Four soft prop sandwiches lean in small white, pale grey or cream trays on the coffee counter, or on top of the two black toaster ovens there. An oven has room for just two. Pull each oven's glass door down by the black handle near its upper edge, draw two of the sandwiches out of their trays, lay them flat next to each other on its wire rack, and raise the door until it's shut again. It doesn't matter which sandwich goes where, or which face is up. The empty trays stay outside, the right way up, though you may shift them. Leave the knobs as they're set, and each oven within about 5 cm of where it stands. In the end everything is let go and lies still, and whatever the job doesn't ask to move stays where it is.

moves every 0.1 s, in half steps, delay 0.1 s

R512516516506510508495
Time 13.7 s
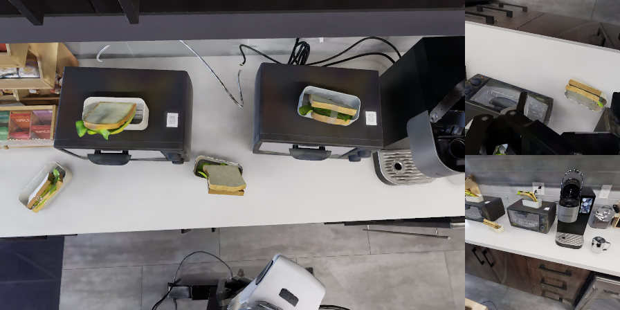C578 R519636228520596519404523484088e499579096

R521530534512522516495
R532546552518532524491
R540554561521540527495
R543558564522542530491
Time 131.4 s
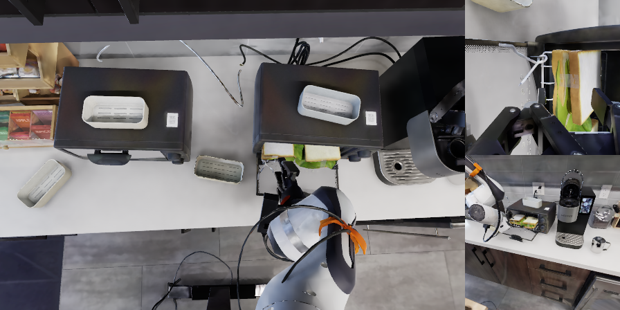C578 R540712289485561578505422562053e510582182

R493490487
R494494494
R494498498
hold
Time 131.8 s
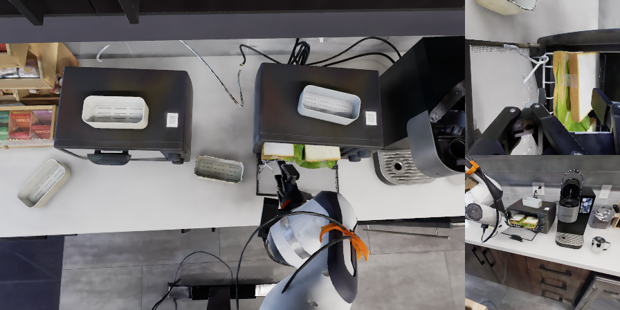C578 R539710286484561578504422562053e509580180

R499502504
R501502504
R503502505
R503504503
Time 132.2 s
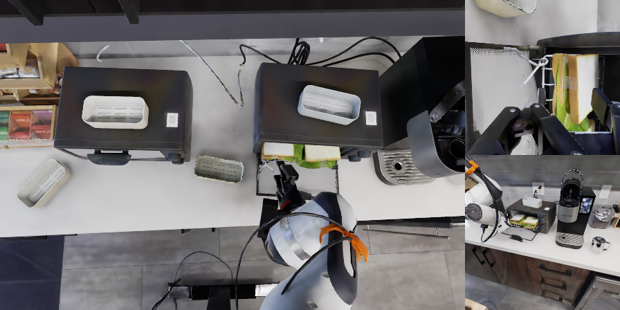C578 R539710286483560578503421561053e509580179

R503504503
R503504503
R501504503
R501504503
R497512476501500496489
R495518450502500494489
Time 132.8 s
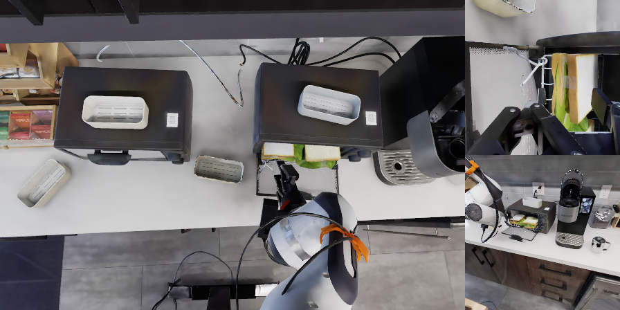C578 R539710286483560578503421561053e509580179

R490522424502500492479
R489518409505502491488
R485508401507502490471
R482500398509502490481
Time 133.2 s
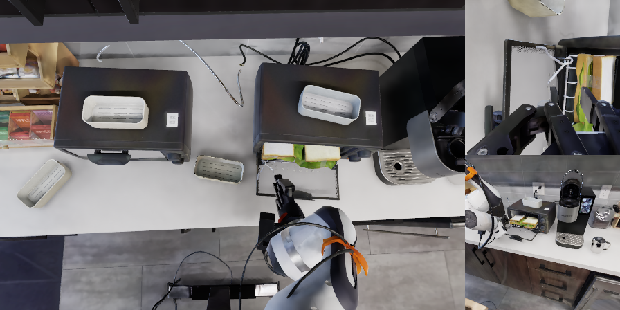C578 R538716277485561578498421562030e510580178

R481496400509502490483
R480506408509504490484
R482518415509504490491
R485542441508504494491
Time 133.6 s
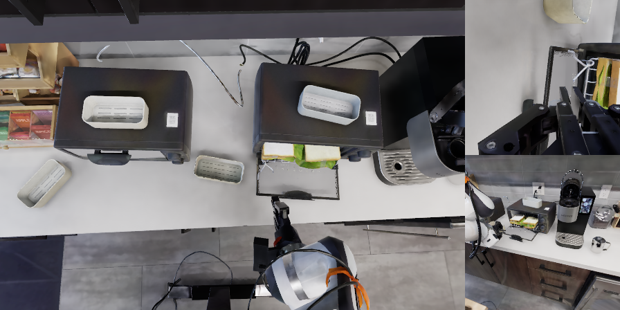C578 R536719263488560579494420559006e510577174

R490562464506502495500
R499572497
R504582522
R510562555
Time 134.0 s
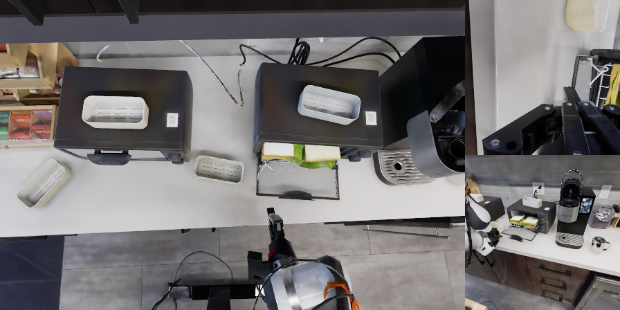C578 R534725257488557581493418556001e510579177

R511542585
R509522593
R505494577
R504474556495506503500
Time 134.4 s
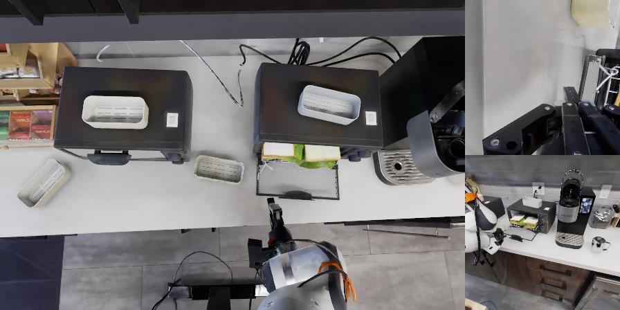C578 R535730265488556582491417555001e509584186

R504432556497512503500
R504396562501516504500
R504364581505522504500
R505374577509520505500
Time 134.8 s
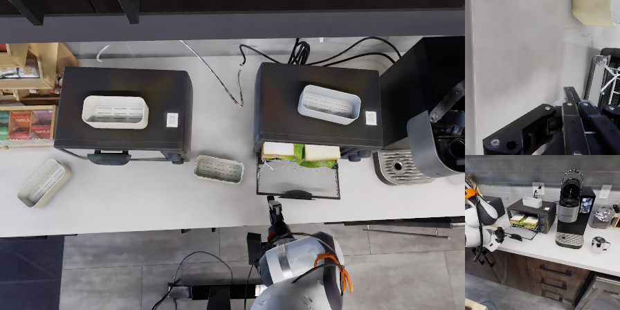C578 R535728267490560579491420560001e508583184

R504368583507524504500
R504382583505526506500
R505390592503528505500
R504408595501524504500
